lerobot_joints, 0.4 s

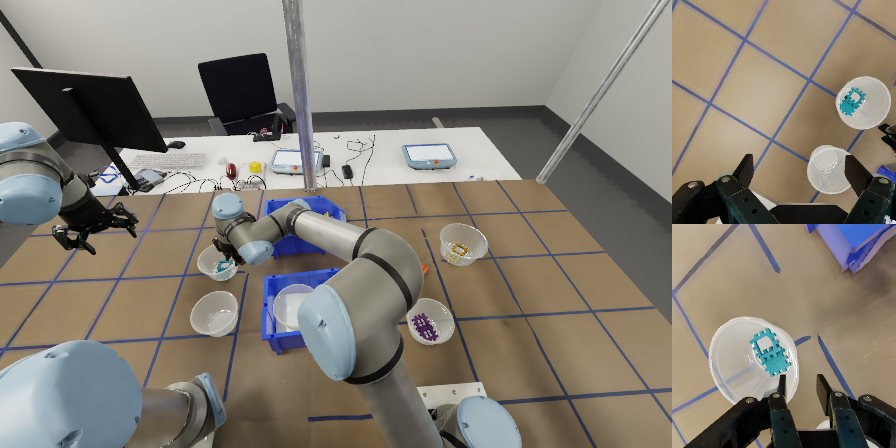R joints 129 -51 74 -130 -84 70, 519 254 124, 14 25 -96, -49 -82 -29, 34. L joints -60 -78 -100 -89 90 -1, 425 472 348, 4 2 -100, 52 -85 0, 90. Camera -48 -67 901, 67 -4 -74, -6 -100 0
{"right_j1.pos": 129.1, "right_j2.pos": -50.8, "right_j3.pos": 74.2, "right_j4.pos": -129.9, "right_j5.pos": -84.4, "right_j6.pos": 70.4, "right_grip.pos": 38, "left_j1.pos": -59.6, "left_j2.pos": -77.9, "left_j3.pos": -99.9, "left_j4.pos": -89.1, "left_j5.pos": 90.1, "left_j6.pos": -0.7, "left_grip.pos": 100}

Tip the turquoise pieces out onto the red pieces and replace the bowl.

{"right_j1.pos": 129.3, "right_j2.pos": -48.8, "right_j3.pos": 74.2, "right_j4.pos": -131.8, "right_j5.pos": -84.5, "right_j6.pos": 70.6, "right_grip.pos": 38, "left_j1.pos": -59.6, "left_j2.pos": -77.9, "left_j3.pos": -99.9, "left_j4.pos": -89.1, "left_j5.pos": 90.1, "left_j6.pos": -0.7, "left_grip.pos": 100}
